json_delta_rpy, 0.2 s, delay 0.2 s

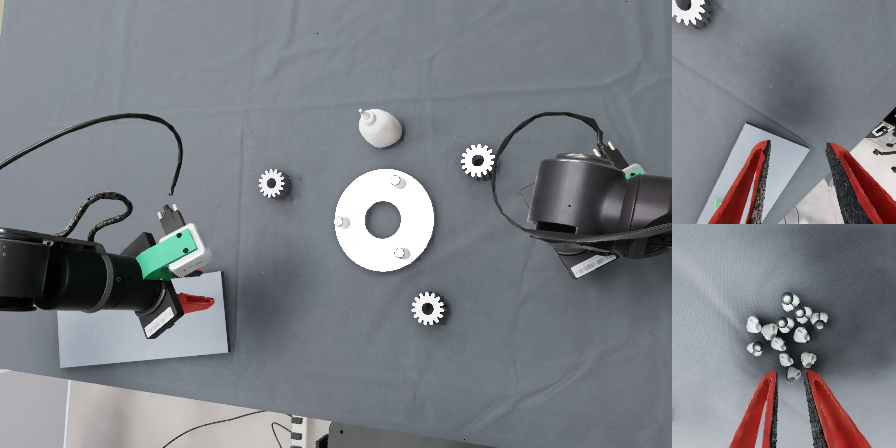R 349 -210 17, 0 0 -100, -87 -50 0, 18. L 267 200 149, -8 -14 -99, -80 -58 15, 38. Camera 298 -197 703, 8 36 -93, 3 -93 -36

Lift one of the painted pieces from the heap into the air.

{"right": {"position": {"x": 0.4, "y": -0.1, "z": 0.0}, "grip": 0.00}, "left": {"position": {"x": -1.0, "y": -9.2, "z": -3.1}, "rotation": {"roll": -12.3, "pitch": 6.7, "yaw": -10.3}, "grip": 0.20}}
